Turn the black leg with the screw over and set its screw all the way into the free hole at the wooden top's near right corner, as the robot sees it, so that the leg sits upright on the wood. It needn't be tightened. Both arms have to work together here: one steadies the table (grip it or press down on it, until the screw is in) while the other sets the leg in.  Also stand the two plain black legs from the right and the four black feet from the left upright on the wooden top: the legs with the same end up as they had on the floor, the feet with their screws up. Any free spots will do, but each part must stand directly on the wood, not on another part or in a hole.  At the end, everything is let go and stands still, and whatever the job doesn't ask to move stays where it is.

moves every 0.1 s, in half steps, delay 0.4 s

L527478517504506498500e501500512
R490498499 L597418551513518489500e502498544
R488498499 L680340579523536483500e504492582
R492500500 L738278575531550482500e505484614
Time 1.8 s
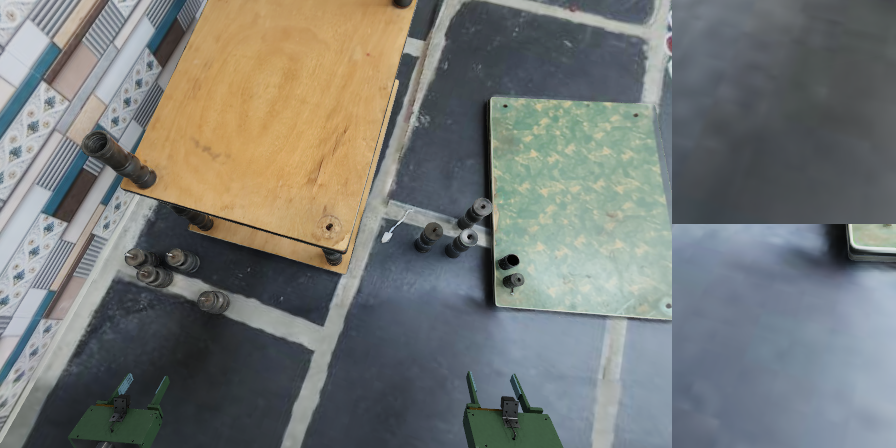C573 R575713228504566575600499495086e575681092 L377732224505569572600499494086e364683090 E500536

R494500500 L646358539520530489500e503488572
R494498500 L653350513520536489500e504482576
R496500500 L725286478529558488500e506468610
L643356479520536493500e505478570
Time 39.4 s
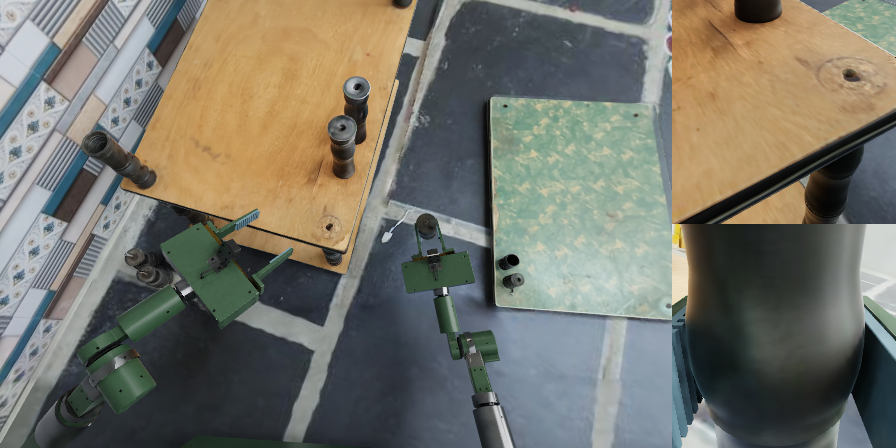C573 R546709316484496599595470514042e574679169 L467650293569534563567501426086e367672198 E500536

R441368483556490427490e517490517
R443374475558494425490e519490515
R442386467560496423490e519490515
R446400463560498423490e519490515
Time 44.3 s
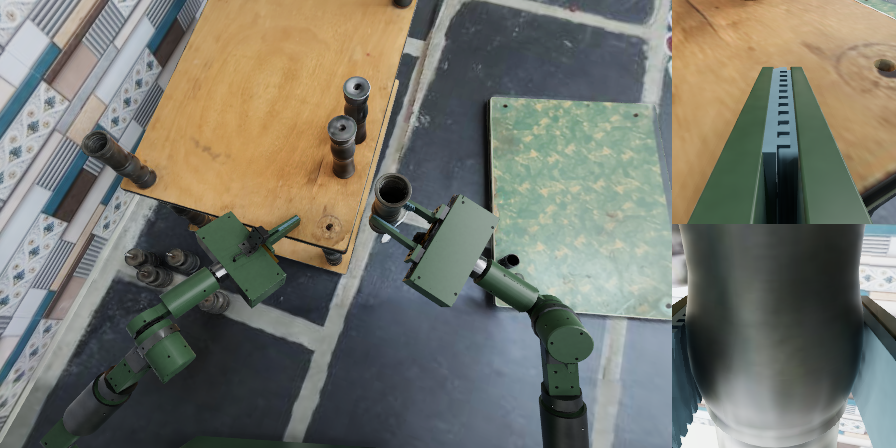C573 R512631298417487554446500416042e589670182 L476660301570533563567499426000e374671199 E500536

L498508500
L498508498
L498508498
L498508500
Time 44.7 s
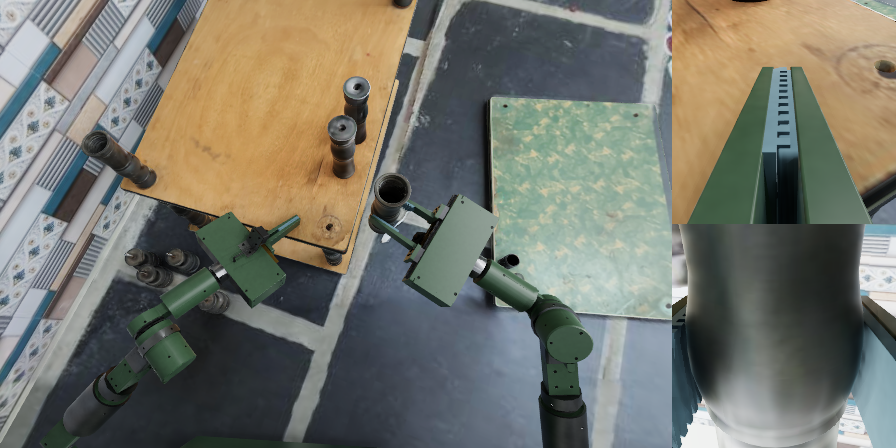C573 R512631298417487554446500416042e589671183 L476660301570532563567499426000e374672199 E500536

L498508500
L498508500
L498508500
L498508500
L498508498
L498508498
L498508500
R486506503500502500490e490504498 L498508500
R453522512496506498490e472508501 L498508500
R421530518494510496490e456510506 L498508500
R403522515498512496490e446510509 L498508500
R408512506502510498490e450508506 L498508500
R440504501502506500490e466506504 L498508498
R476502497e486502501 L498508498
R494498498 L496508500
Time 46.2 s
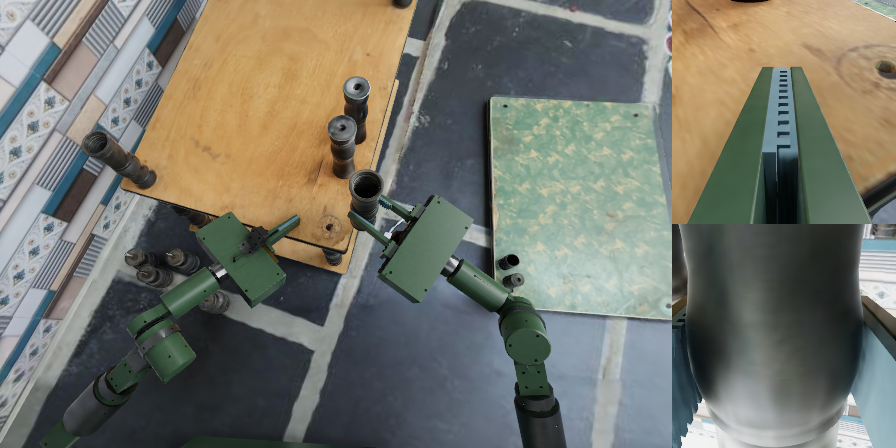C573 R501636301420491559440499420042e584672183 L476660301570532563567499426000e374672199 E500536

L496508500
L498508500
L498508500
L498508498
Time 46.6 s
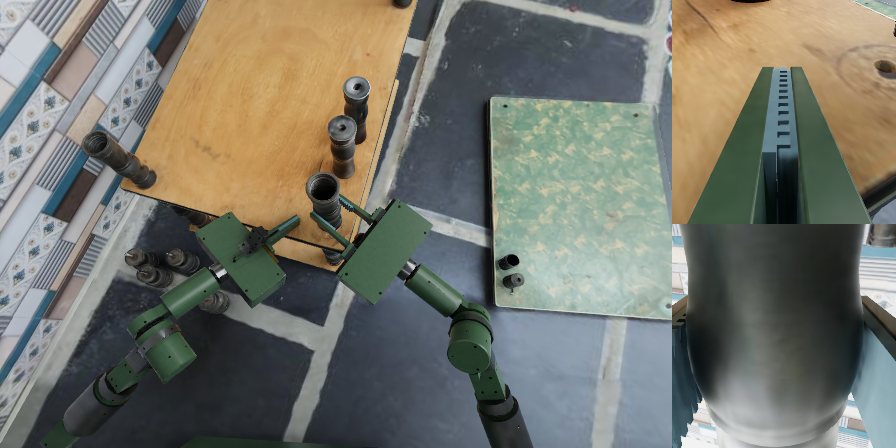C573 R489636301422490562438499422042e577673184 L476660301570532564567500426000e374672199 E500536

L498508498
L498508500
L498508500
L498508500
L498508500
L498508500
L498508500
L498508498
R498504500 L498508498
R498508500 L498508500
R498508500 L498508500
R498506500 L498508500
R498508500 L498508500
R498508500 L498508498
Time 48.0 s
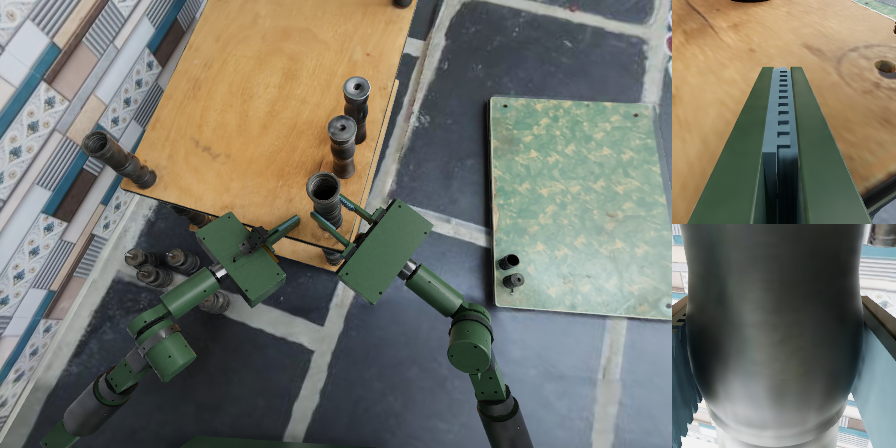C573 R489636301422490562438500422042e577673184 L476660301570532563567500426000e374672199 E500536

R500504500 L498508500
L498508500
L498508498
L498508500
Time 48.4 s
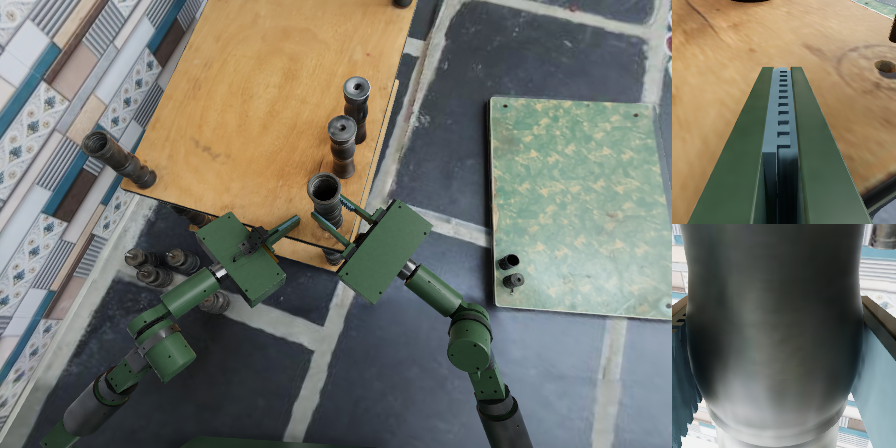C573 R489637301422490562438500422042e577673184 L476660301570532563567500426000e374672199 E500536

L498508500
L498508498
L498508500
L498508500
L496508498
L496508500
L498508500
L498508498
L498508500
L498508500
R498508500 L498508498
R496514500 L498508500
R496510498 L498508500
R500506500 L498508500
R500508500 L498508500
R500510500 L498508498
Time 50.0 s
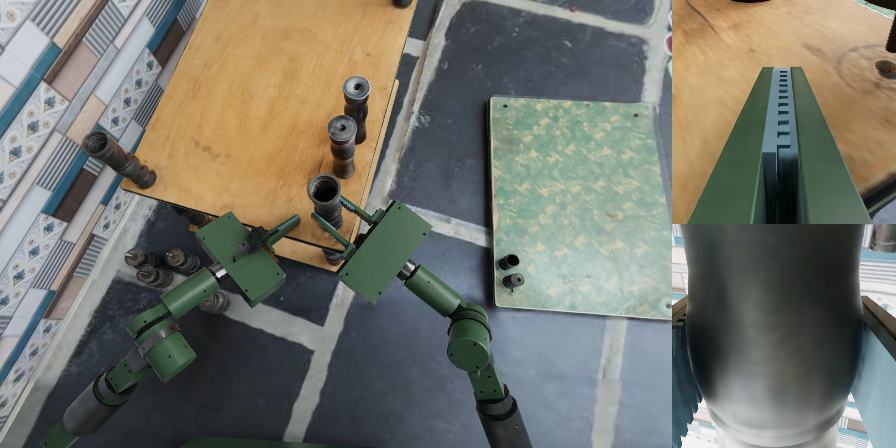C573 R489639301422490562438500422042e577673183 L476660301570532563567500426000e374672199 E500536

R500510500 L498508498
R500510500 L498508500
R500512500 L498508500
R500510500 L498508500
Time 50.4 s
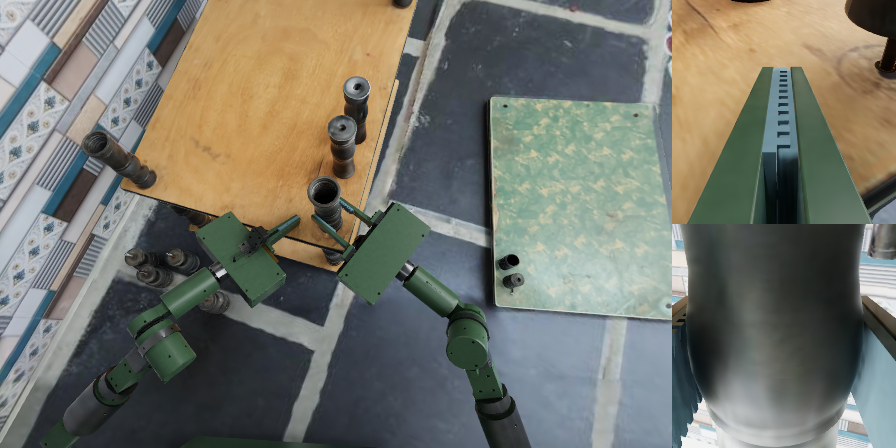C573 R489641301422490562438500422042e577674183 L476660301570532563567500426000e374672199 E500536

R500510500 L498508500
R500508500 L498508498
R500508500 L498508498
R500508500 L498508500
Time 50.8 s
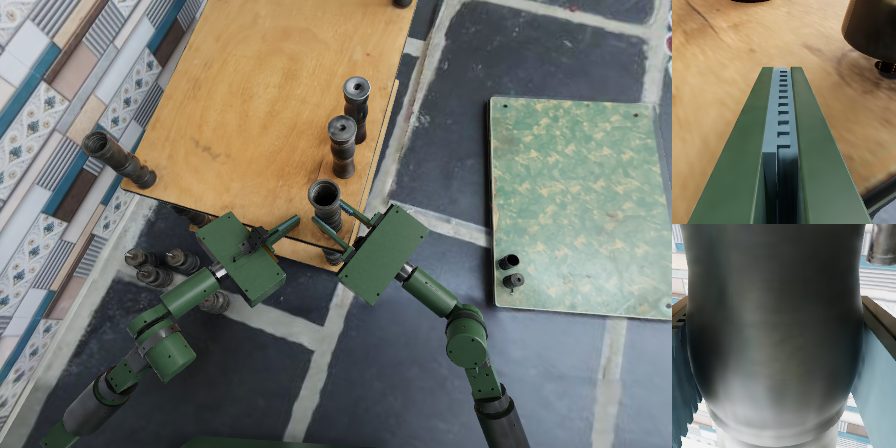C573 R489643301422490562438500422042e577674182 L476660301570532563567500426000e374672199 E500536

R500508500 L498508500
R500508500 L498508500
R500508500 L498508500
R500508500 L498508498
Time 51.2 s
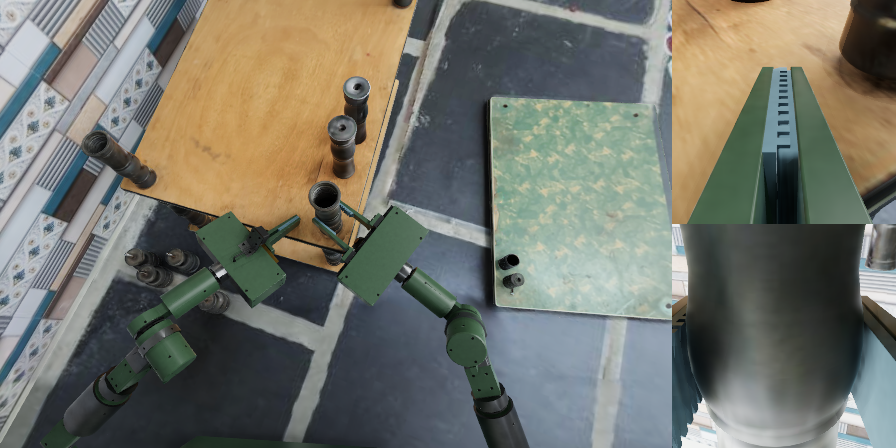C573 R489645301422490562438500422042e576674181 L476660301570532564567500426000e374672199 E500536

R500508500 L498508498
R500508500 L498508500
R500510500 L496508500
R500508500 L498508500
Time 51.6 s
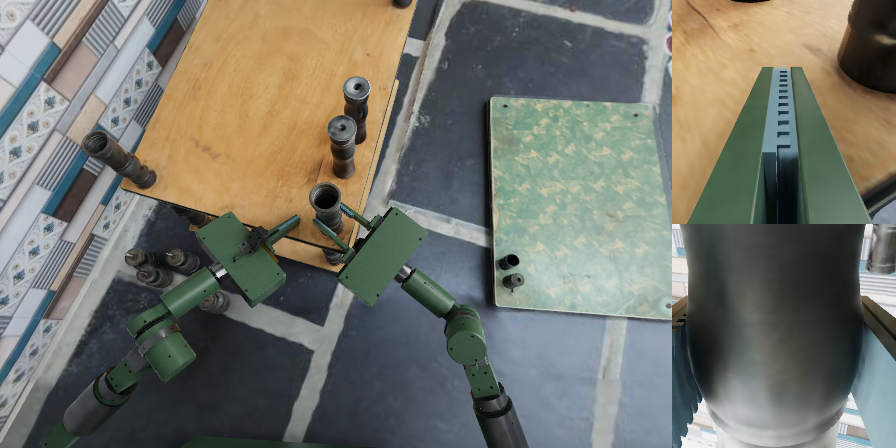C573 R489646301422489562437500422042e576674181 L476660301570532563567500426000e374672199 E500536

R500506500 L498510500
R500504500 L498508498
R500504500 L498506500
R498504498 L498508500
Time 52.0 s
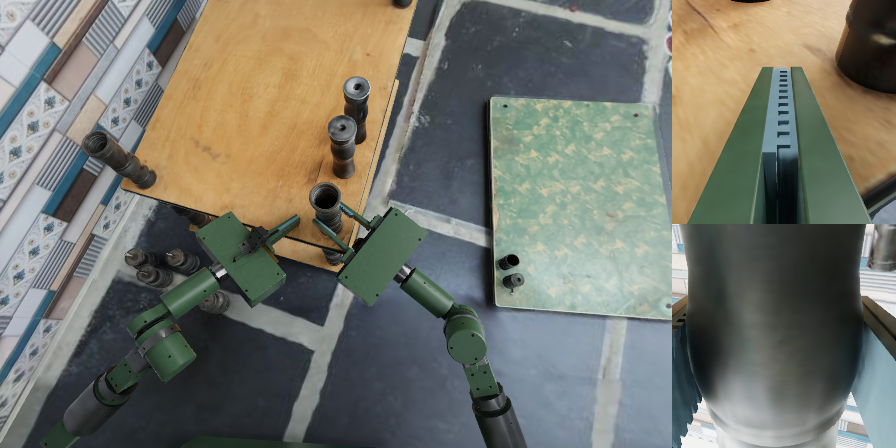C573 R489646301423488562437500422042e576675181 L476660301570532563567500426000e374672199 E500536

R500504498 L498508498
R500504500 L498508500
R498504500 L498508500
R500506500 L498508498
R500506500 L498508500
R500504500 L498508500
R500504500 L498508498
R500504500 L498508500
R500504500 L498508500
R500504498500498498540 L498508498
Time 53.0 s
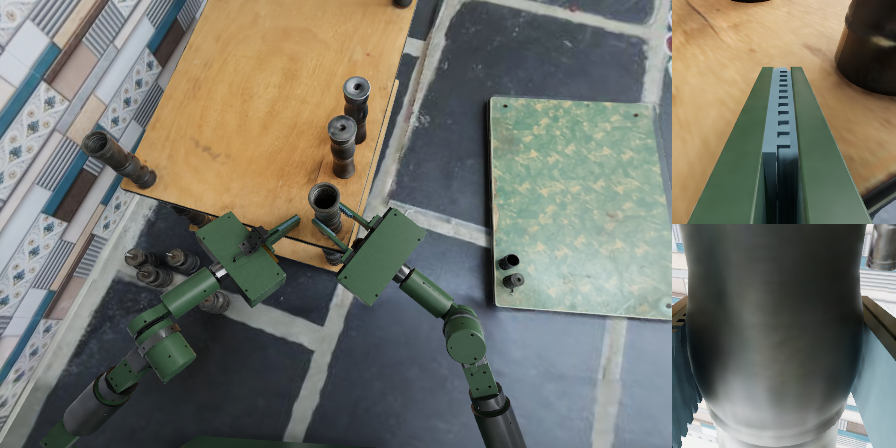C573 R489646301423488562437500422042e576675181 L476660301570532563567500426000e374672199 E500536

R500504500500498500540 L498508500
R500504500500500500536 L498508500
R500500500500500500516 L498508498
L498508498
L498508500
L498508500
R508496492 L498496500
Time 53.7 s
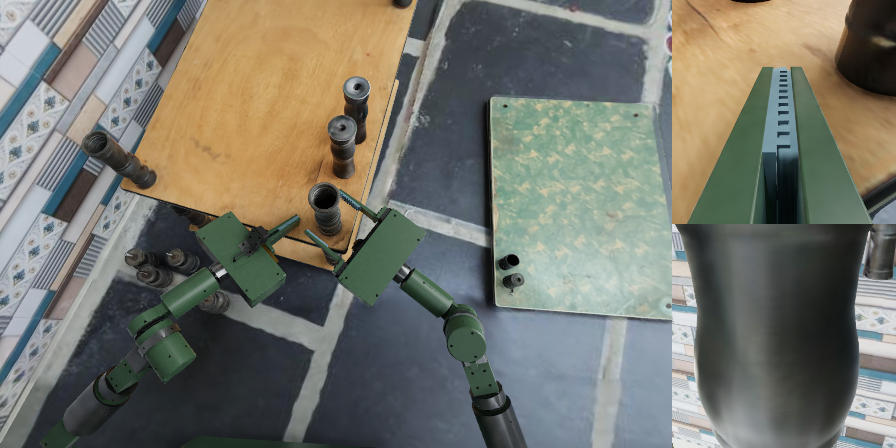C573 R489648301422490562438500422085e576675181 L476660301570532563567499426000e374672199 E500536

R517494485 L498486500
R519496485 L498482498
R521496485 L492484506500500500526
R521496485 L487490517500500500526
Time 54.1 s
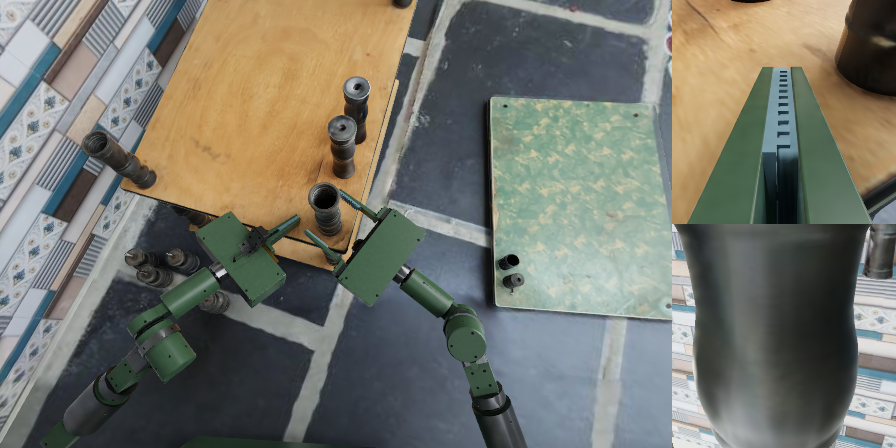C573 R489648301422489562438500421085e576675180 L476660301570532563567500426000e374671199 E500536

R521498485 L483492519500500500514
R521498483 L483492519
R519498485 L485492517
R517496487 L489492513500498500540
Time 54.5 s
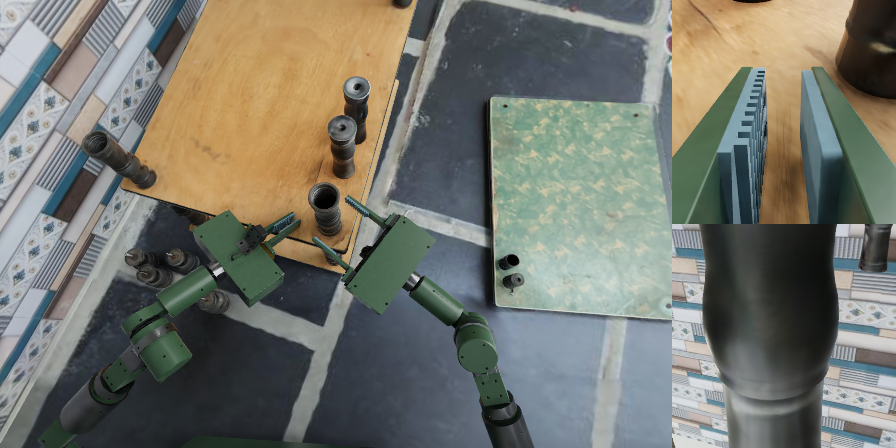C573 R493647297422489562438500421085e580675177 L475659302570535563567499426018e373670201 E500536

R517496489 L490492508500498500540
R515496489 L492492508500500500540
R513496489 L492494508500500500523
R514496491 L494494506500500500507
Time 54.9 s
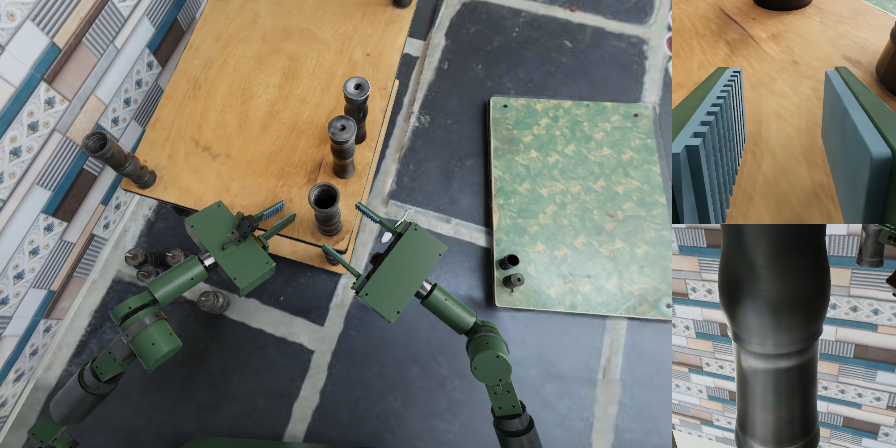C573 R497646294422490562438500421085e583676174 L471657305570535563567499426034e370668204 E500536

R512496491 L494494506
R510498492 L494494506
R508498494 L496496504
R508488496 L496488504
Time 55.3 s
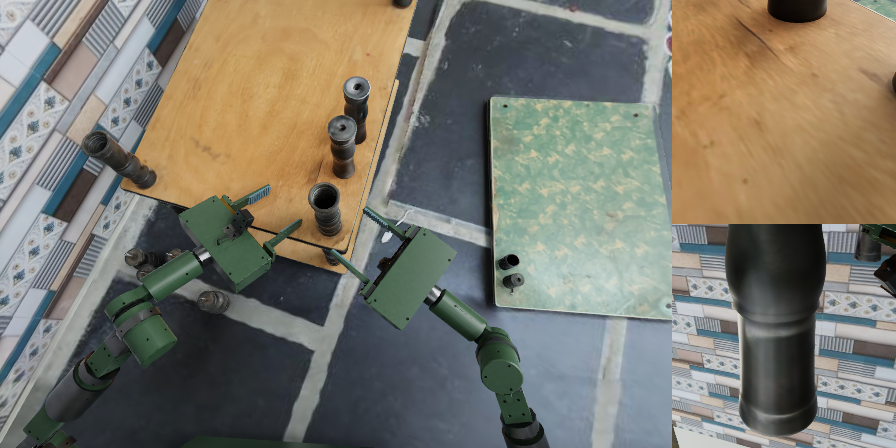C573 R500645292422490562438500421085e586676172 L470656307570534563567499426084e369667205 E500536

R508478496 L494478504
R508474496 L494472506
R506478498 L496478504
R502490500 L498490502
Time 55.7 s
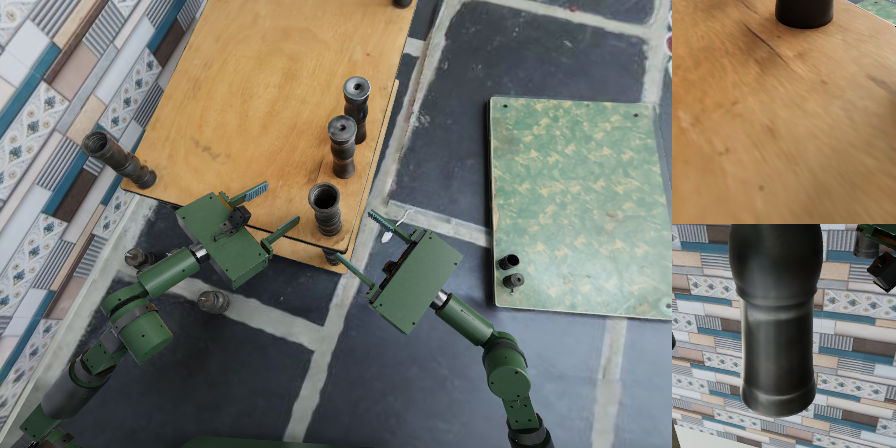C573 R502644290422490562438500421085e588676171 L469654308570534563567499426085e368666207 E500536

hold
hold
hold
L493504484e499514482
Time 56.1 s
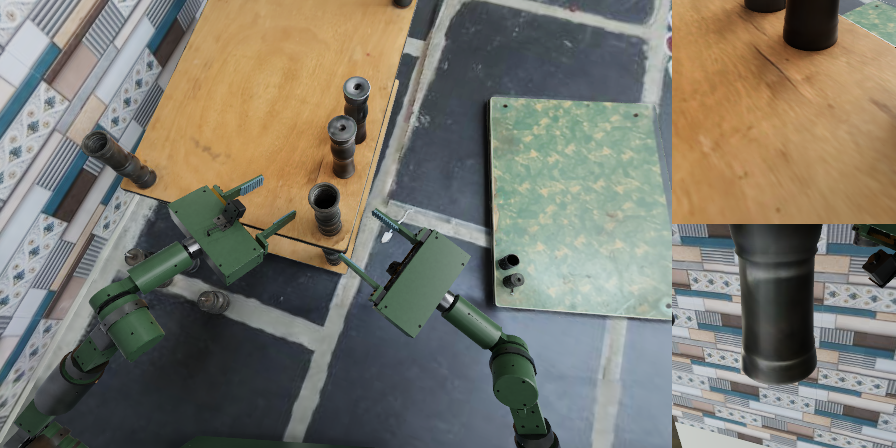C573 R503640289422490562438499421085e589675171 L468650309569534563567499426085e368665209 E500536

L475514445504496498500e503544434
L449522408506488496500e504572378
L422524394502482496500e504574350
L411518402500480496500e504558354
L435512435500486498500e503534398
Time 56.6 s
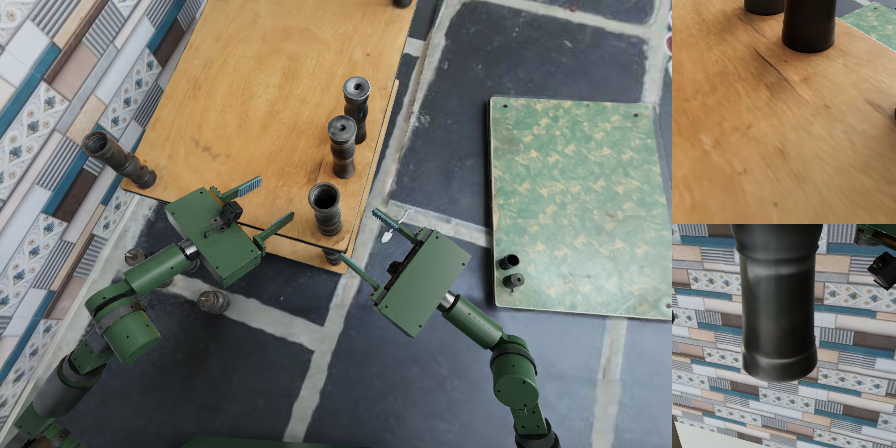C573 R504640289422490562438500422085e589675171 L467649306569533564568499427085e368667205 E500536

L475508475e502512458
L496504494
hold
hold
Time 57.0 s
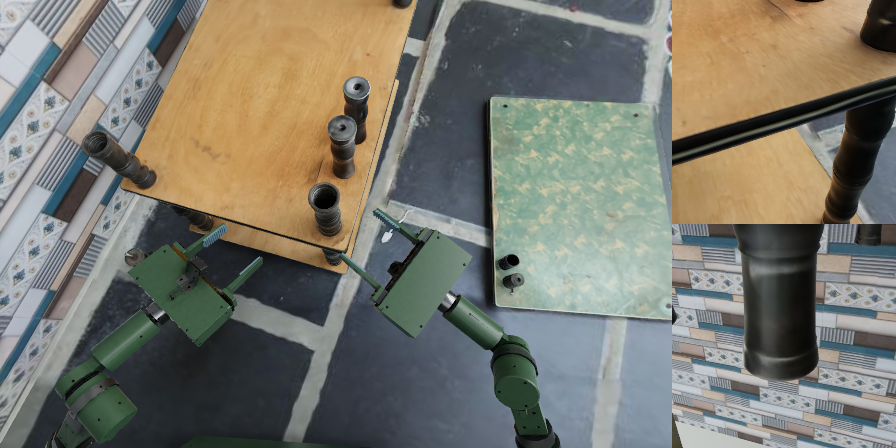C573 R504640289422490562438500422085e589675171 L452653287562530572576499435085e369680180 E500536

hold
L482534501496494500500e489504481
L434620495484480505500e465510430
L378714472475468511500e438510373
L346764430471466515500e420500336
L342764388471472520500e415482332
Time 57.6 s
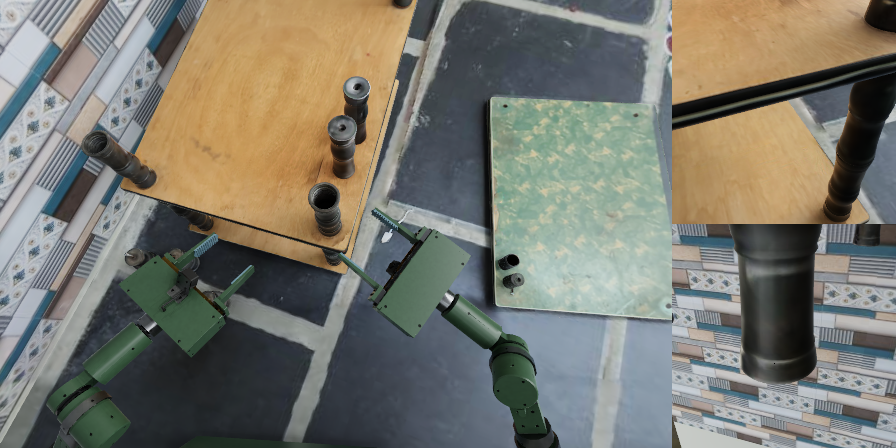C573 R503640289422490562438500421085e589675171 L449654285560530574578499437085e368681172 E500536

L365716375477482521500e428470358
L415630406487492515500e453474408
L470550458494498504500e480488465
L496510492
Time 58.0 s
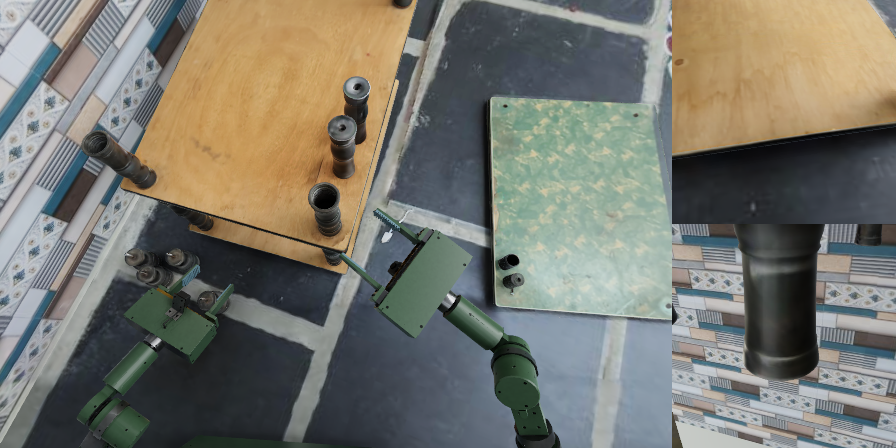C573 R504640289422490562438500422085e589675171 L423699276540548578590496456085e356682149 E500536

hold
hold
hold
hold
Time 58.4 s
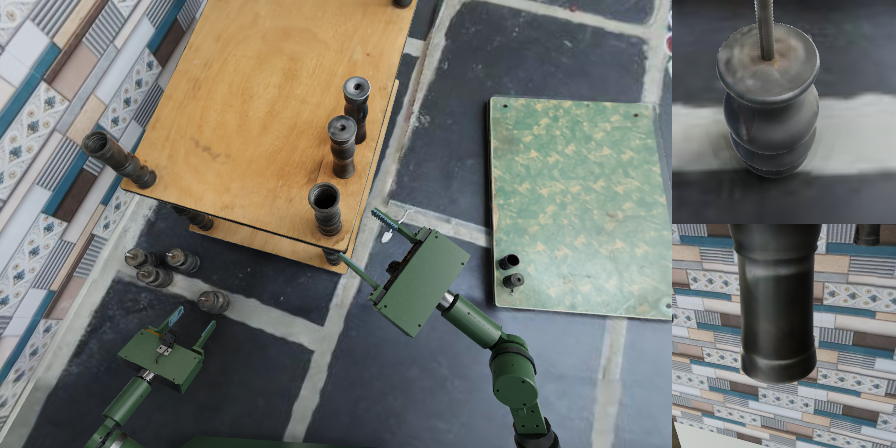C573 R503640289422490561438500421085e589675171 L407723260531558576593500462085e347678131 E500536

L503520514e509506512
L510564546e530516541
L517590567e545522562
L515570555e539516554
L507526526e517506525
L502500508
hold
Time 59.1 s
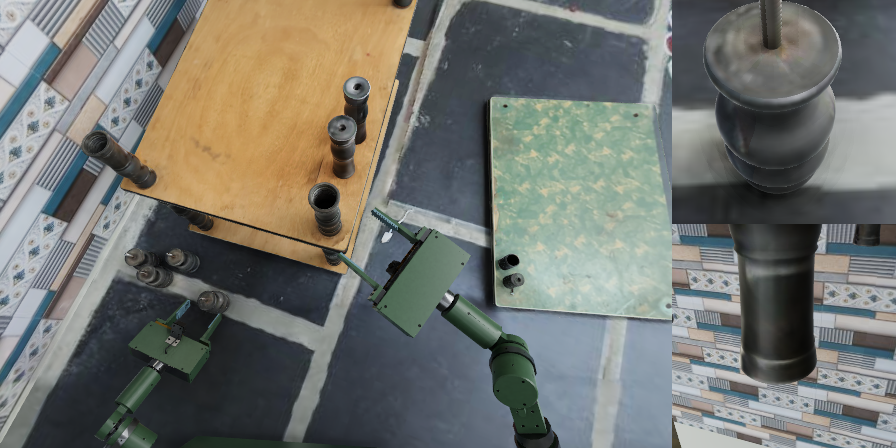C573 R503640289422490561438500421085e589675171 L409732266531558576593500462085e350679135 E500536

hold
hold
L500500500500500500460
L500500500500500500460
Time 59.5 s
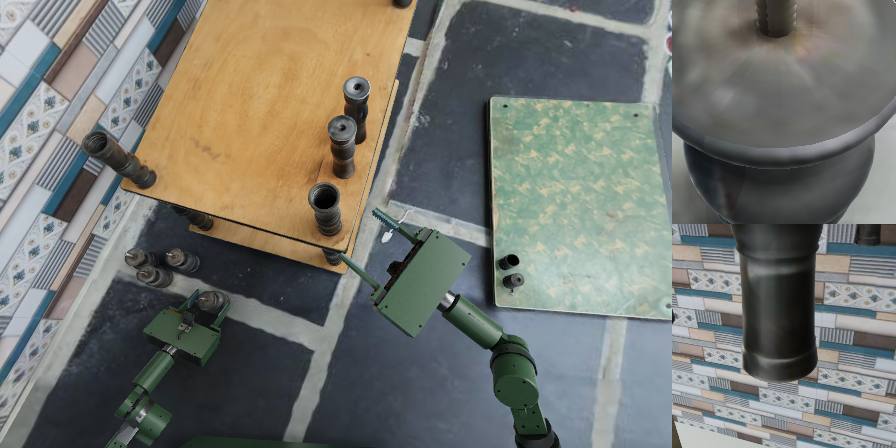C573 R503640289422490562438500421085e589675171 L410738272531558576593500462085e354681141 E500536

L500500500500500500460
L500500500500500500460
L500500500500500500460
L500500500500500500460
L498490496
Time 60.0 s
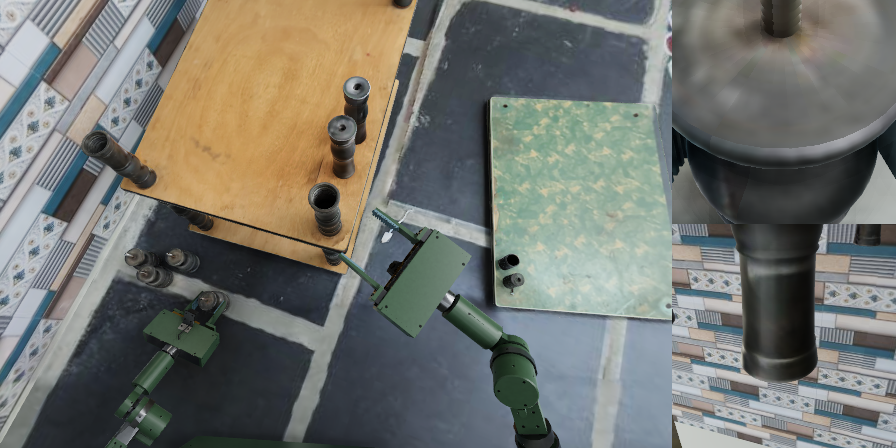C573 R503640289422490562438500421085e589675171 L410738272531558576593500462057e354681141 E500536

L498478490
L498474490
L496480492
L498492496
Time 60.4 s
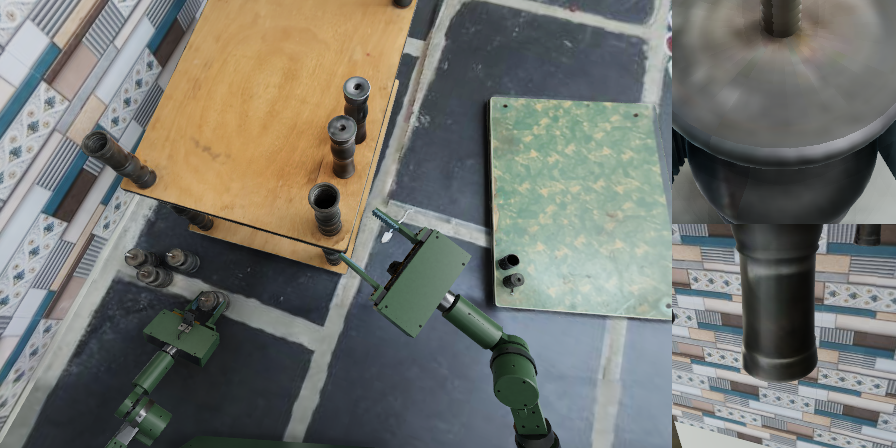C573 R503640289422490562438500421085e589675171 L410737272531557576593500462057e354681141 E500536

hold
hold
hold
L507482512e497500512
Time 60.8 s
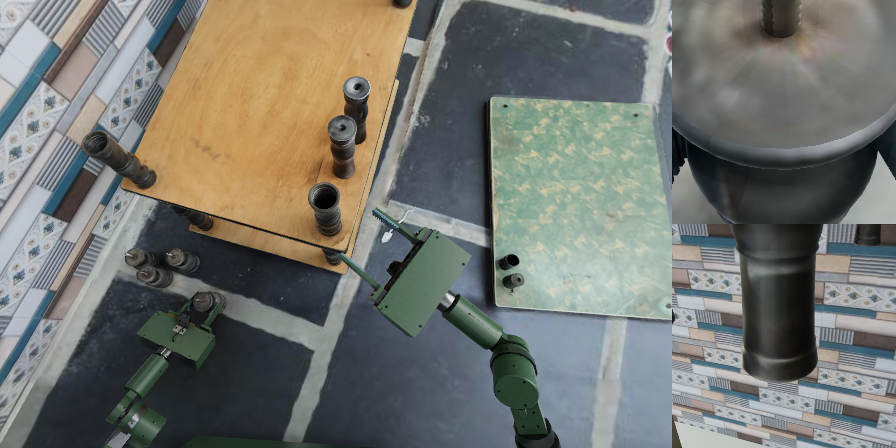C573 R503640289422490562438500421085e589675171 L410732271531557576593500462057e352681140 E500536

L528434545504502494490e492502546
L556372577507506488490e488502589
L582318588507512484490e486494627
L600282575507518484490e481482653
L606264547507526486490e480464667
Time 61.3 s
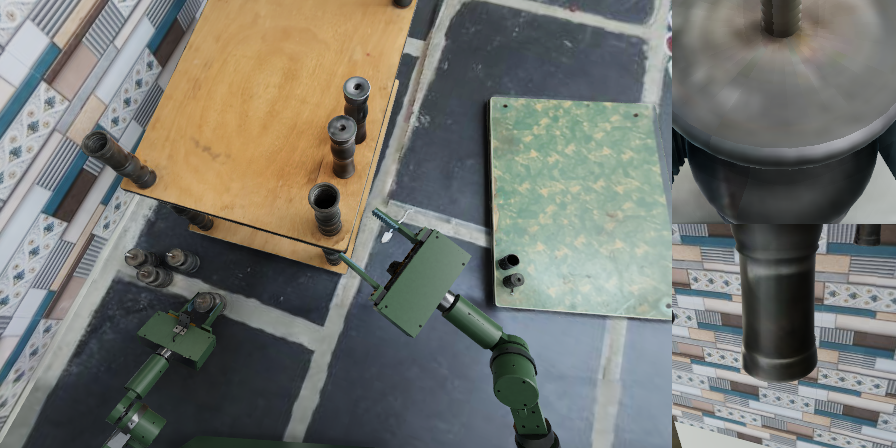C573 R503640289422490562438500421085e589675171 L411730272532557576593499462057e352680144 E500536

L602266507506532492490e478446669
L591288468506536502490e480432661
L571322441506536508490e481424641
L549368430505532514490e484424615
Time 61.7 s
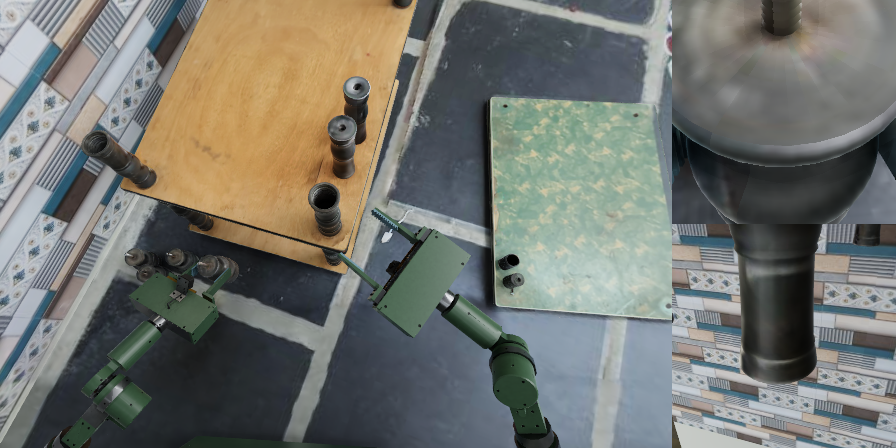C573 R503640289422490561438500421085e589675171 L430690287546549574587490452057e348678170 E500536

L525410439505526514490e488436585
L510452461502516510490e490462547
L501480488502504504490e497484518
L500494500
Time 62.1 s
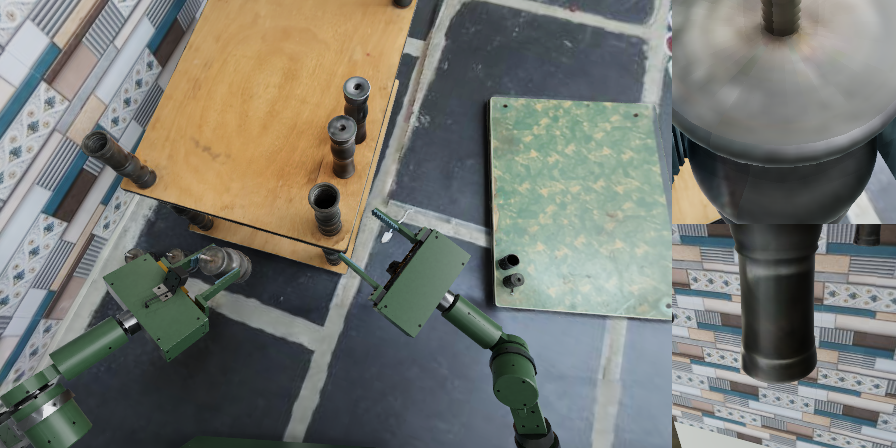C573 R503640289422490562438500421085e589675171 L448649279563548561572493431057e344665200 E500536

hold
hold
hold
L503500512e506500502
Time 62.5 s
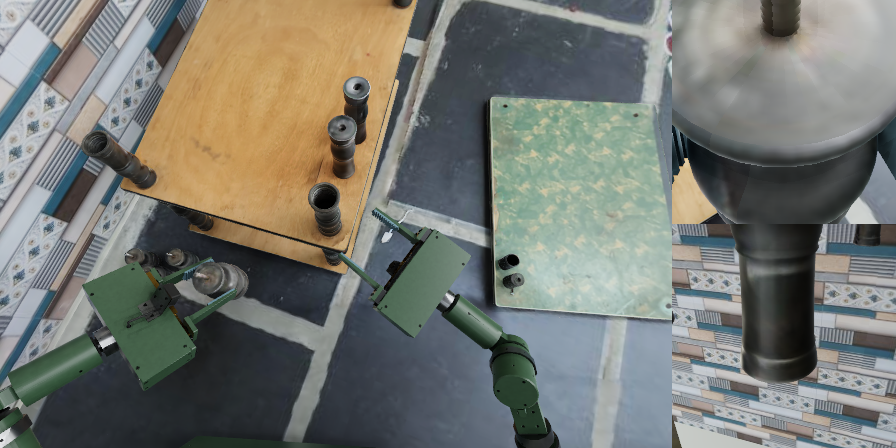C573 R503640289422490562438500421085e589675171 L450640272566551555565498424057e343657211 E500536

L506502546502492500490e525502511
L512502586502482500490e549502522
L520502615502476500490e574500530
L524500631500474500490e592496536
L526504635498474502490e602488539
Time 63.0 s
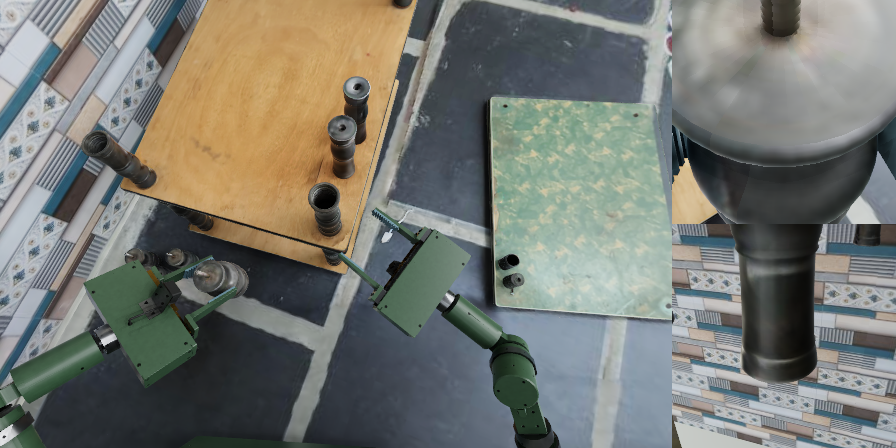C573 R503640289422490562438500421085e589675171 L450640274565552556566499425057e345657211 E500536

L530506629496474504490e606482537
L531508613494476504490e606476531
L532510593494480502490e597474525
L533512570494486504490e583474518
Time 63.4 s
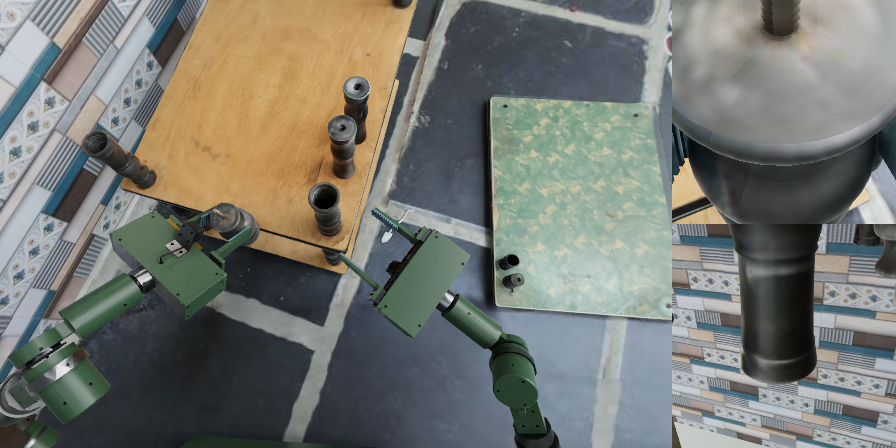C573 R503640289422490561438500421085e589675171 L454641299553552567579500438057e360656217 E500536

L530510547494490504490e567478513
L519504523496494502490e538486506
L508502508e512494501
hold
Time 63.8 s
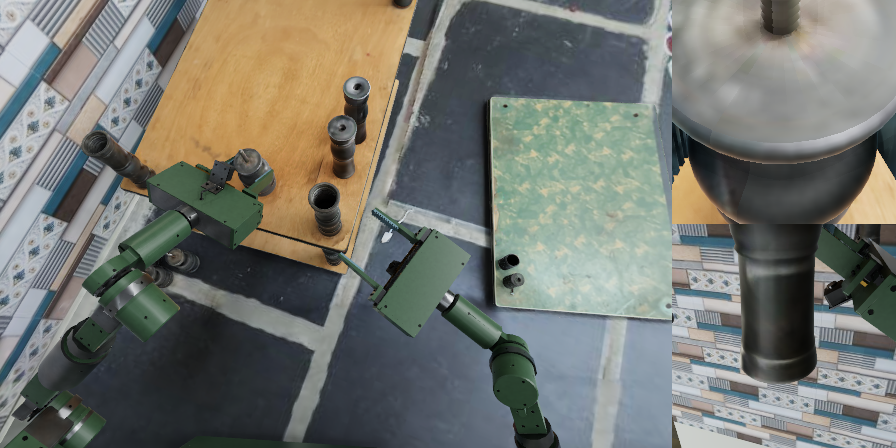C573 R503640289422490562438500421085e589675171 L460644322539556573588500452057e381652223 E500536

hold
hold
hold
L500504500
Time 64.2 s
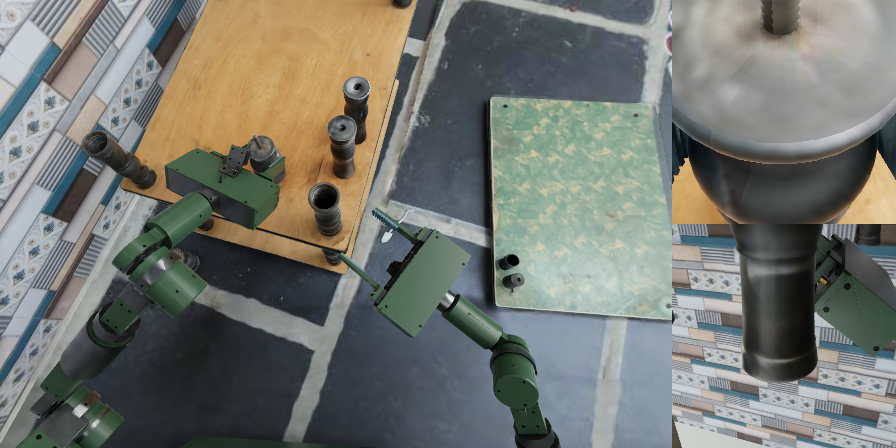C573 R503640289422490562438500421085e589675171 L464644327536558573590500456057e389649225 E500536

L500506500
L500508500
L500508500
L498508500
L498506500
L500506500
L500508500
L500508500
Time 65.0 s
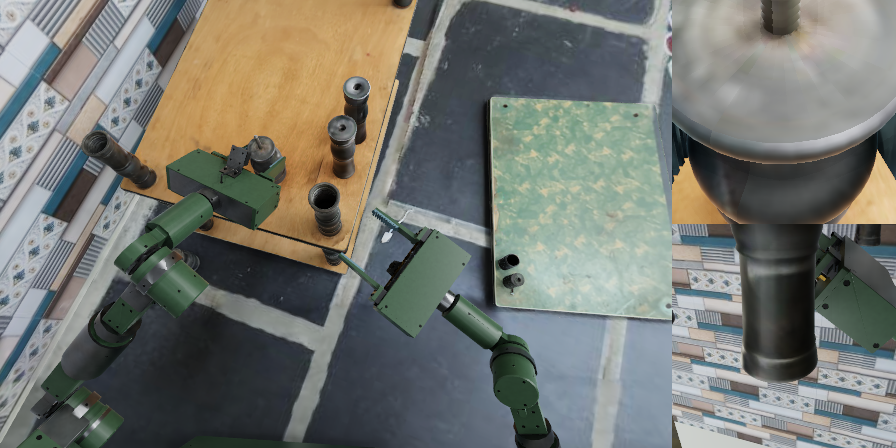C573 R503640289422490562438500421085e589675171 L464645327536558573590500456057e389649225 E500536

L500506500
L500504500500500500529
L500502500500500500529
L500500500500500500521
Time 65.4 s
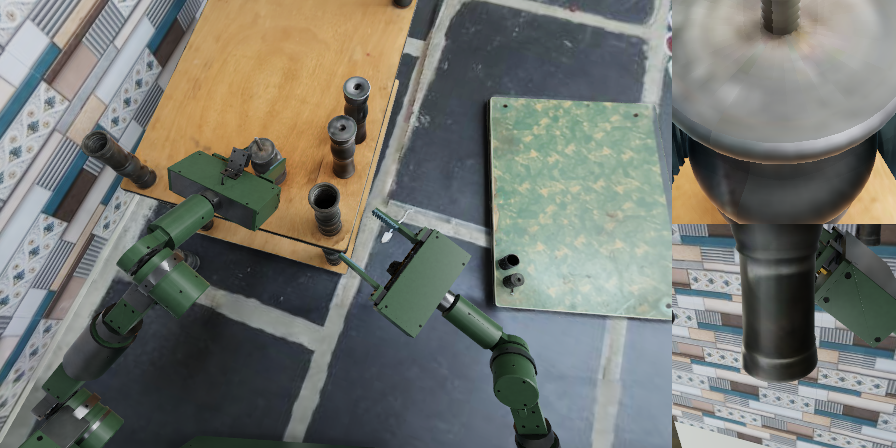C573 R503640289422490562438500421085e589675171 L464647327536558573590500456057e388650224 E500536

hold
hold
hold
hold
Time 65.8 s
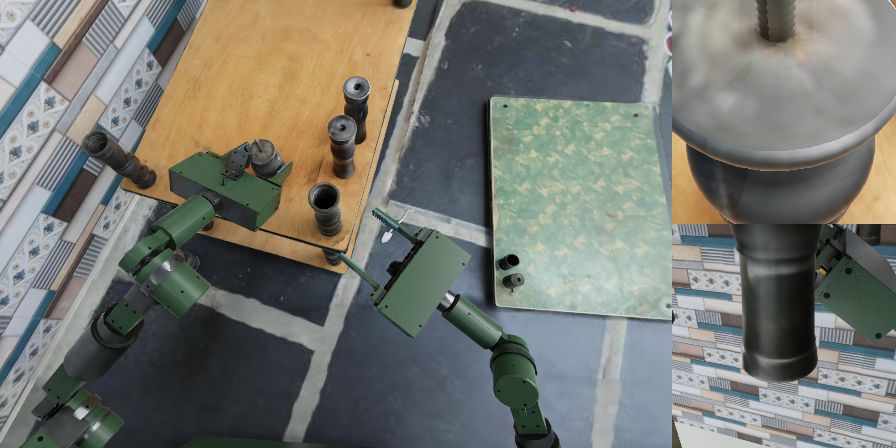C573 R503640289422490562438500421085e589675171 L464647327536558573590500456085e388651224 E500536

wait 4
L494504492498502498500e496506494
L476512469494506498500e483520483
L457522438488512499500e470534469
L440526413484518499500e460546458
L428524391484524501500e455550446
L424522378488528501500e451552438
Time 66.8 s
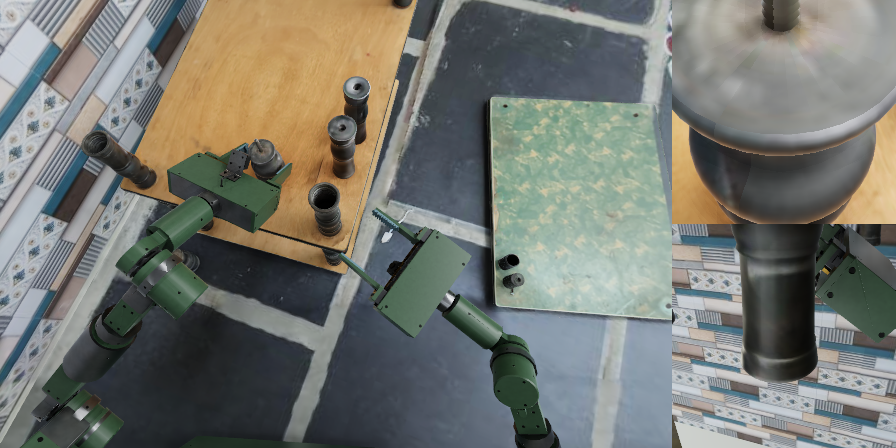C573 R503640289422490562438500422085e589675171 L462648326537558572589499454086e387652223 E500536

L425514374492528502500e451548436
L434508381496528504500e455538444
L449504404500524504500e466528454
L469504442500514502500e478518471
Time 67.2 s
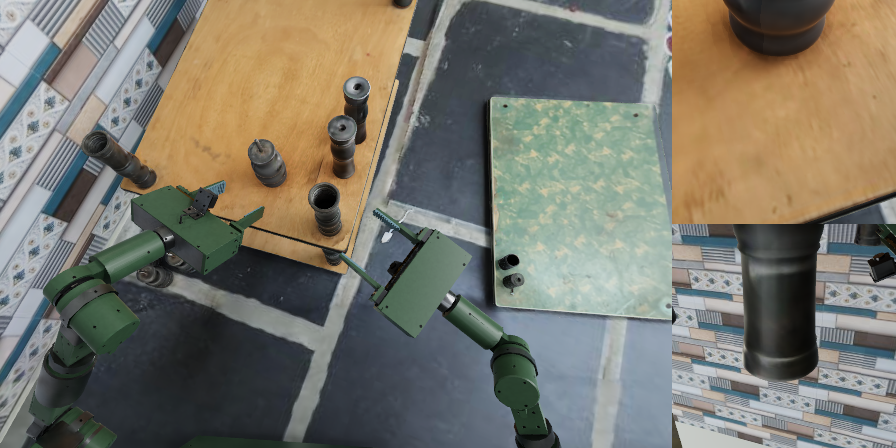C573 R504640289422490562438500422085e589675171 L450652306548565559581494441086e379661214 E500536

L489502477e491506488
L498502496
hold
hold
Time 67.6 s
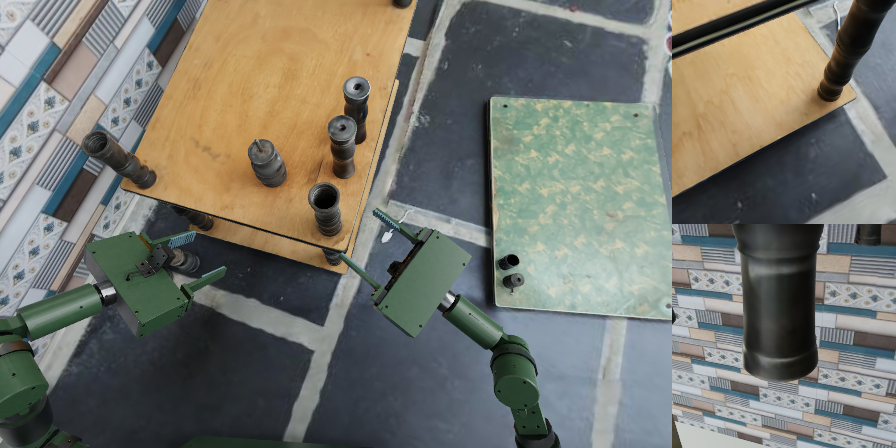C573 R504640289422490562438500422085e589675171 L437654283556567548568494427085e371669203 E500536

hold
L494516506500502504500e496500500
L473556527496502510500e484502495
L440606549491504518500e467502490
L409650559487506525500e455502486
L379678556485504527500e447502481
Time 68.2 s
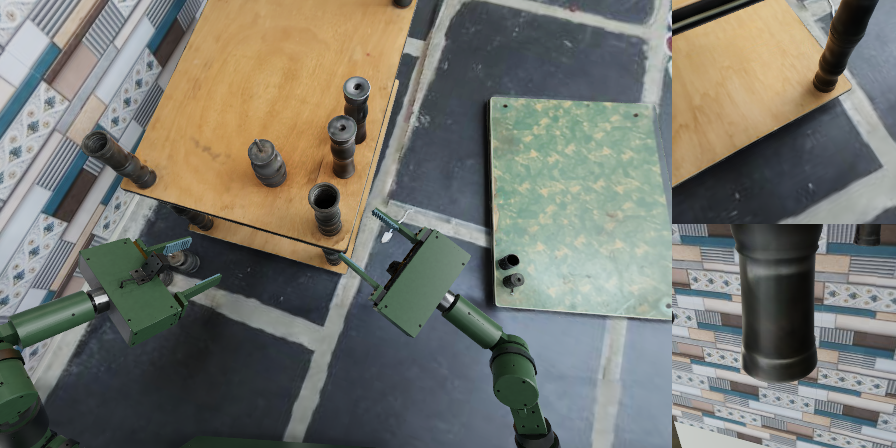C573 R503640289422490562438500421085e589675171 L436654281557568547568494427085e370669202 E500536

L358688541483504525500e445502477
L349682521483504521500e447500479
L354660505485504517500e453498480
L380622494489502511500e465498484
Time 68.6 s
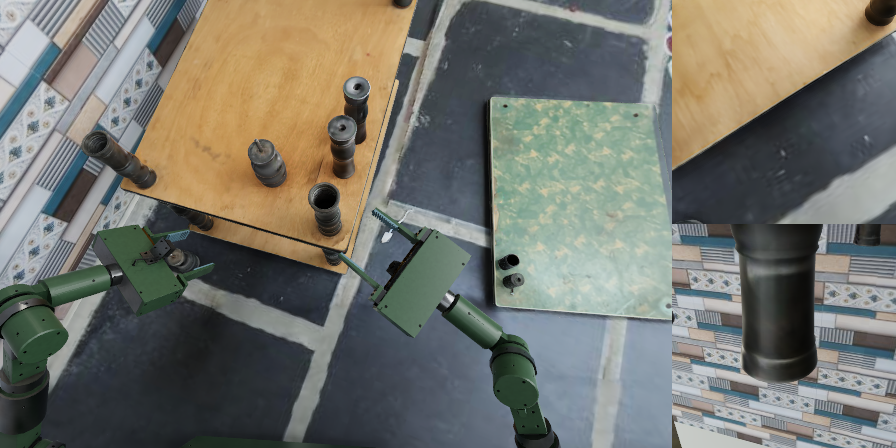C573 R503640289422490562438500421085e589675171 L420680292547579540565500424085e362670199 E500536

L426572492492500506500e478498491
L472528495e490498496
L496504500
hold
